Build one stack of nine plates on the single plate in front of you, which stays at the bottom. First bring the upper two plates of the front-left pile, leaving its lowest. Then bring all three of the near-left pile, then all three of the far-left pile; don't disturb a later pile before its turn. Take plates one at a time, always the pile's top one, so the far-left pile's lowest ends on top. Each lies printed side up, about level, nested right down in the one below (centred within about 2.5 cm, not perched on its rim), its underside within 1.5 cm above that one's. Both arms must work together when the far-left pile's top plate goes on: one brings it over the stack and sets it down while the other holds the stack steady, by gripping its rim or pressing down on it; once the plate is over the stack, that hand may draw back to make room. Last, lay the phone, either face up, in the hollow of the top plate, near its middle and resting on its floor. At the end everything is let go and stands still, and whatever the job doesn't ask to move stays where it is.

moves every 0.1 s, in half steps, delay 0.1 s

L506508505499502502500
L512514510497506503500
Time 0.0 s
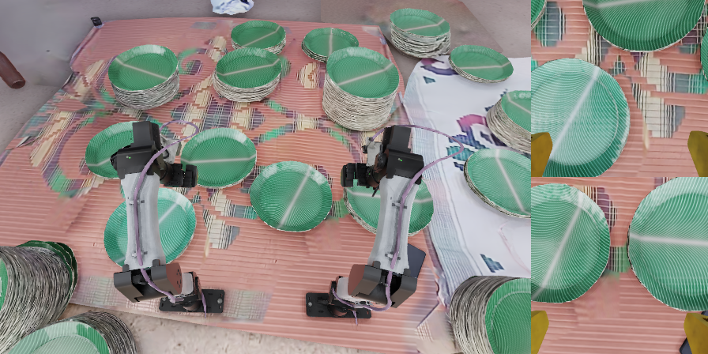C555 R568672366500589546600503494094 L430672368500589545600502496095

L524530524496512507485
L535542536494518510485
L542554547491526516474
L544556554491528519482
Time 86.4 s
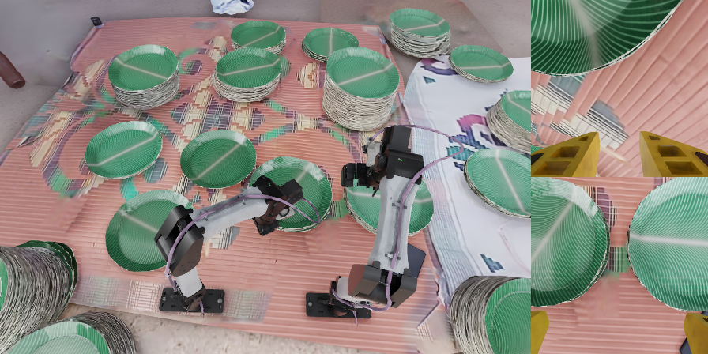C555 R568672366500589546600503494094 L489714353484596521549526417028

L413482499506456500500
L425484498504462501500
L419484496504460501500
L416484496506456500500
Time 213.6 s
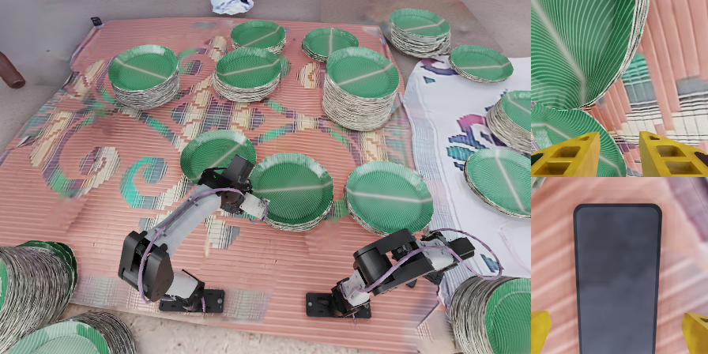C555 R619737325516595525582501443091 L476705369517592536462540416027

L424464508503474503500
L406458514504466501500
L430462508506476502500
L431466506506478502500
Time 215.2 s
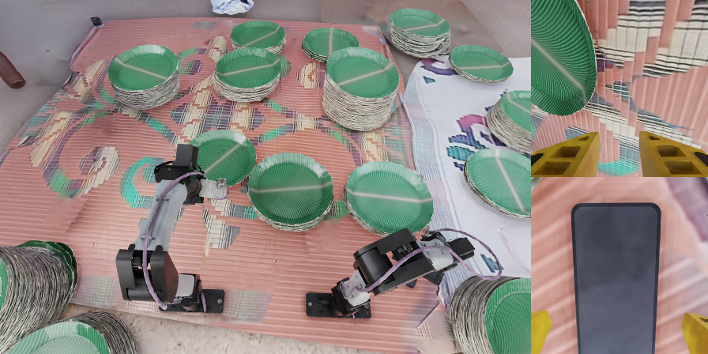C555 R619737325516595525582501443091 L441703375501592539497539408027

L487504502504504501500
L487504502504504501500
L490500502504504501500
L494498500
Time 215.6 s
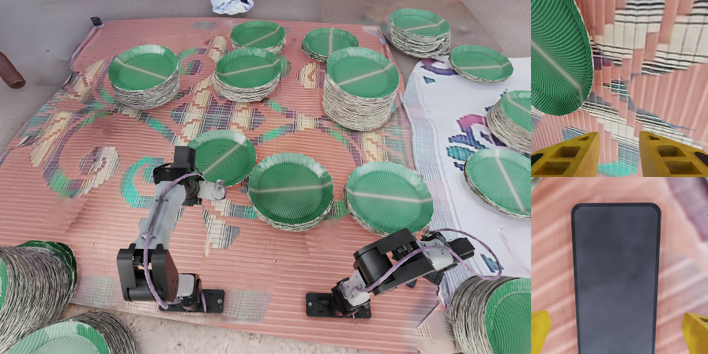C555 R619737325516595525582501443091 L440704375501592539496539408027

L496494499
L496494499
L497494497
L497496497
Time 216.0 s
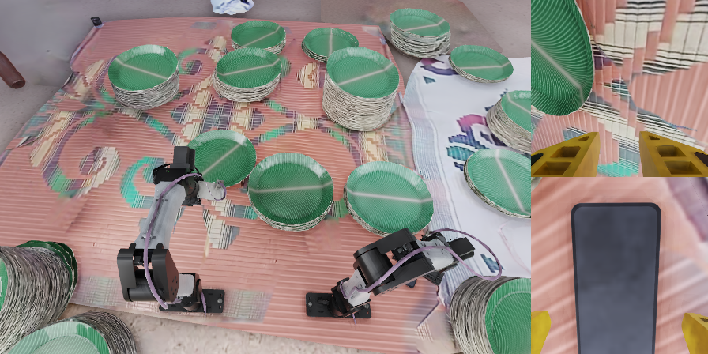C555 R619737325516595525582501443091 L439704375501592539496539408027

L497496497
L497494497
L498494499
hold
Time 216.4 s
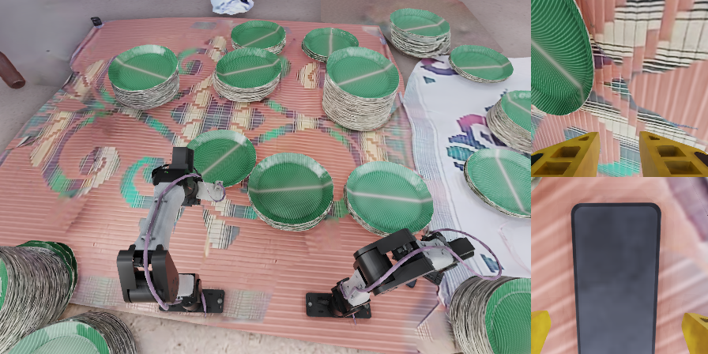C555 R619737325516595525582501443091 L439704375501592540495540409027

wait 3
R502508504
R505518510
R506516508
R509516508
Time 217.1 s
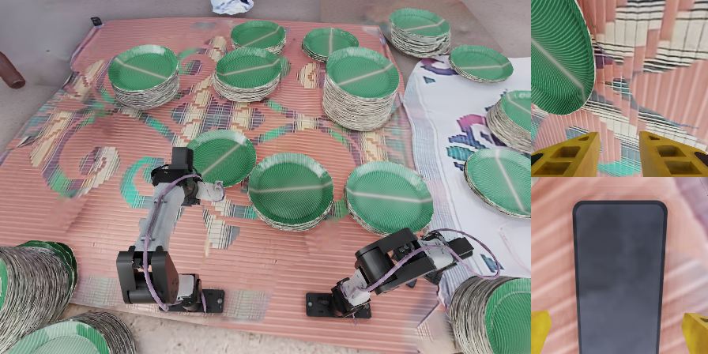C555 R618739326513596525583503444091 L439704375501591540495540409027

R515512507
R515514507
R513514509
R515512507
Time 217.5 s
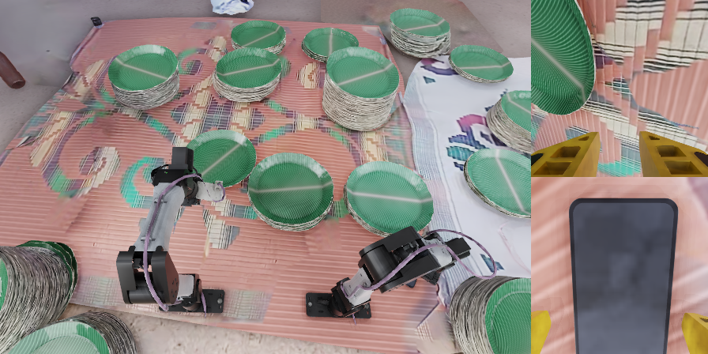C555 R619742326513596525583503444091 L439704375501591540495540409027

R515510507
R516512506
R512508505
R512502505
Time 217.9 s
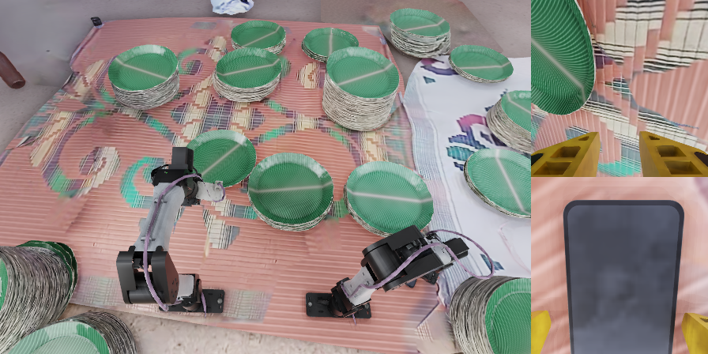C555 R619744327514596525583503444091 L439704375501591540495540409027

R509500502
R510500501
R508500499
R508500499
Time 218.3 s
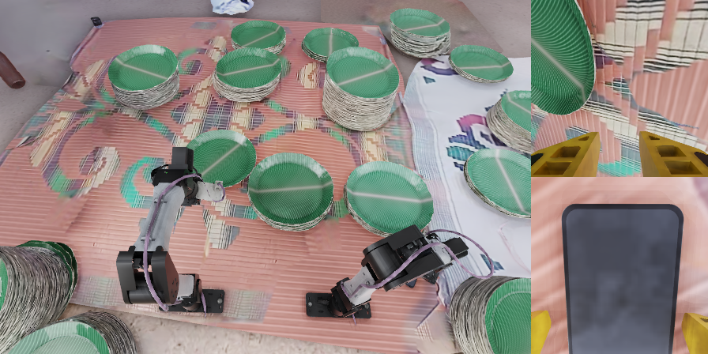C555 R620744327514596525583502444091 L439704375501591540495540409027

R507500501
R506500500
hold
hold
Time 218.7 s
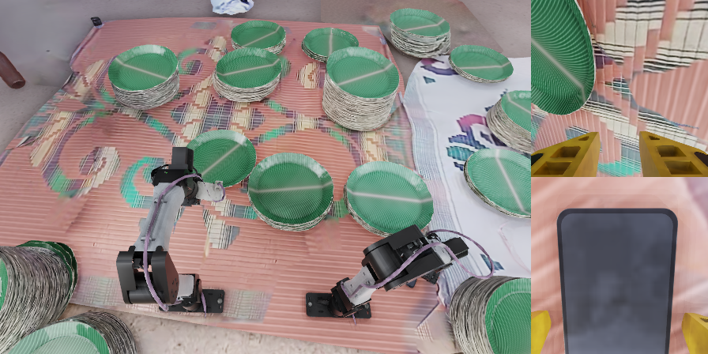C555 R621744328516596525583501444091 L439704375501591540495540409027

hold
hold
R500500500499500502466
R500498500500500500466
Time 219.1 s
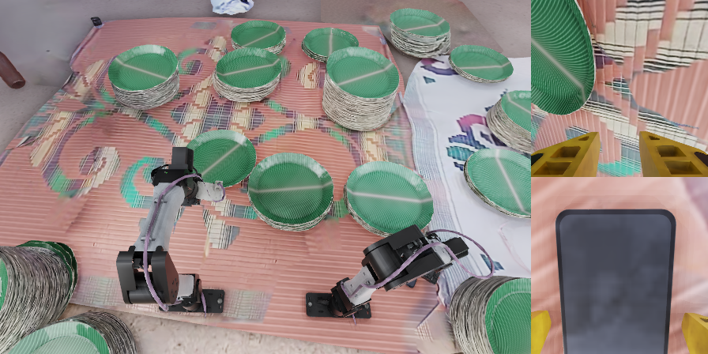C555 R621744328516596525582501443084 L439704375501591540494540409027

R500498500502500501482
R498498499500500503489
R498498499500500503489
R498498499500500503489
R501492498
R501486496
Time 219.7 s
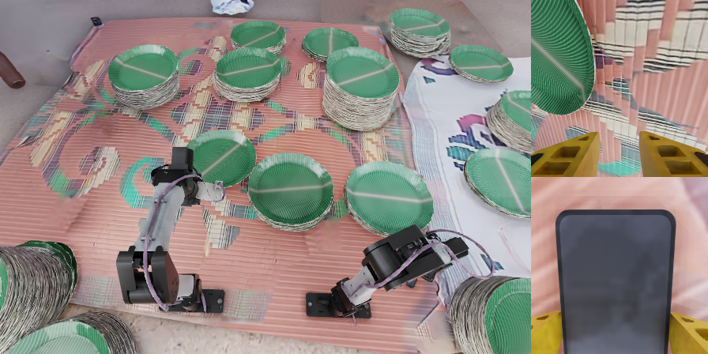C555 R621744328516596525582501443070 L439704375501591540494540409027

R501476496
R502464491
R505446494
R510430495502498494490
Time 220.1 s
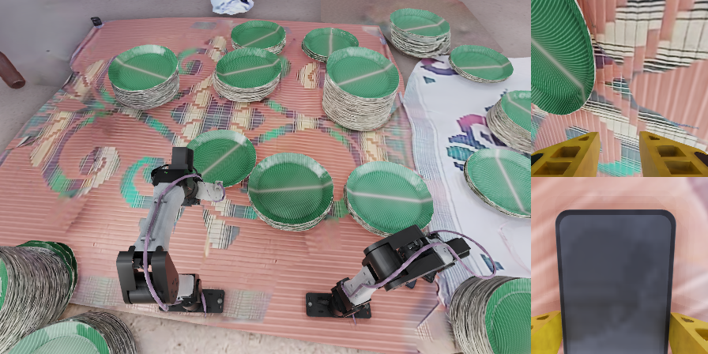C555 R620743326512596524582504443070 L439704375501591540494540409027

R511412499504498490490
R511402502504496490490
R507406501504496493490
R503416500502498494490
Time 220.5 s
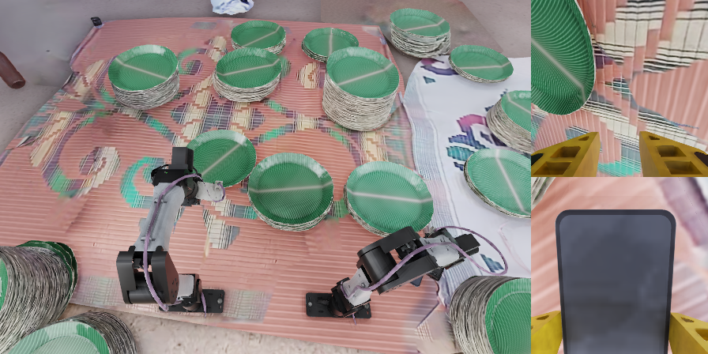C555 R621731326513596524582503443070 L439704375501591540494540409027

R498440499
R496460499
R498472499504498495490
R504474501504498493490
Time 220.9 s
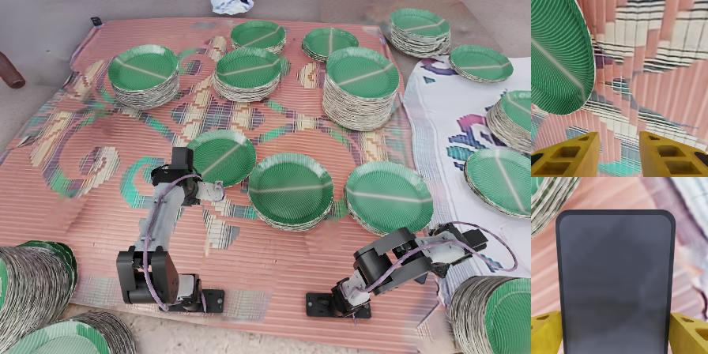C555 R620727326511597523582504443070 L439704375501591540494540409027

R509472502505498491490
R512472505505498488490
R512474505505498488490
R509482505504498493490
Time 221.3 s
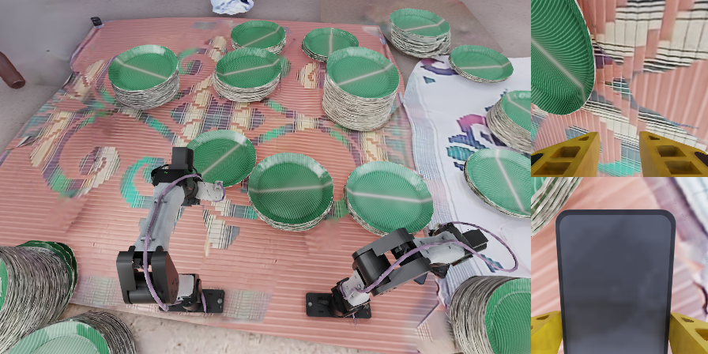C555 R620725325514596524582503443070 L439704375501591540494540409027

R506490505
R505498504
hold
hold
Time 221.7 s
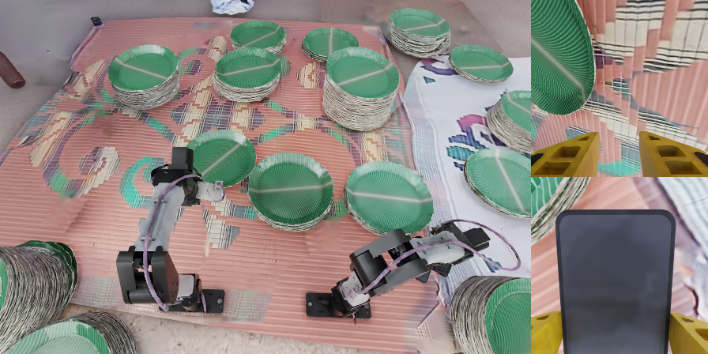C555 R621724326515596525582502443070 L439704375501591540494540409027

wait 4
R495496503500498500490
R491490508500496500490
R478478516500490500490
R466464521500486500490
R446450535500476500490
R431444543500472500490
R420452547499468502490
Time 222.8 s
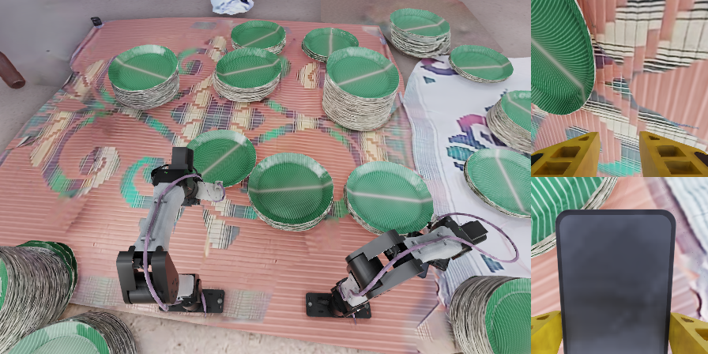C555 R616717331514595527587501452070 L439704375501591540494540409027

R413464546499468504490
R415474540498470506490
R416482539498470506490
R416486541497470503490
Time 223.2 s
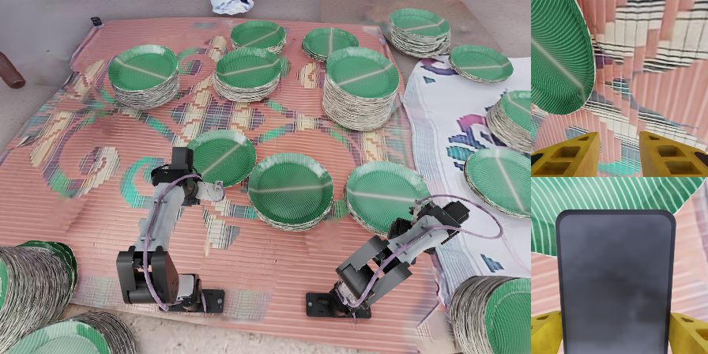C555 R604713339508595529595501469070 L439704375501591540494540409027

R422490541499470502490
R422494541499470502490
R422500538497472503490
R427502535497474503490
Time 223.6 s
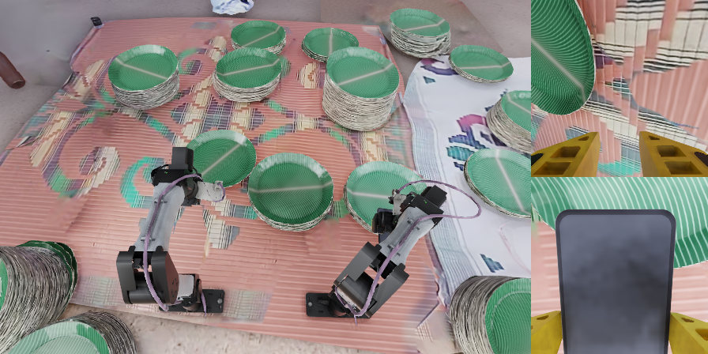C555 R593711348502595531599501488070 L439704375501591540494540409027

R426504534496474502490
R426504534496472502490
R433504532497476500490
R434504533497474500490
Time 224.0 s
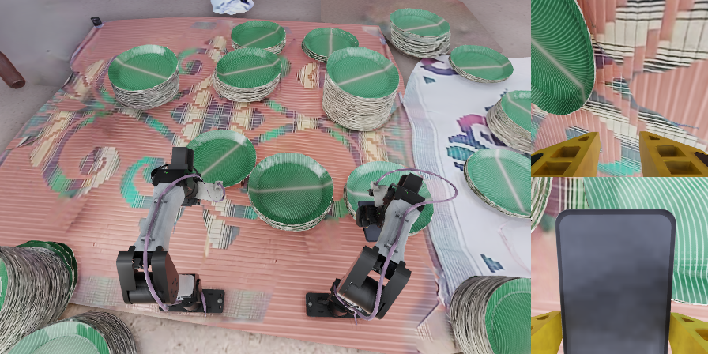C555 R580711355496595530600502507070 L439704375501591540494540409027

R435504539497474500490
R442504540496474499490
R441504544497474497490
R439502545500474497490
